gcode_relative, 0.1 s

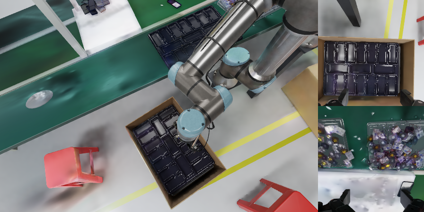R 372 -373 425, 48 -3 -88, 0 100 -3, 87. L -244 733 171, 3 1 -100, -99 -12 -3, 88. Camera -348 822 918, 38 -6 -92, -42 -90 -11

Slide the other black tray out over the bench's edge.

T2 G91 G1 X12.5 Y10.1 Z-2.5 A0.4 B0.1 C-1.7 S87.6
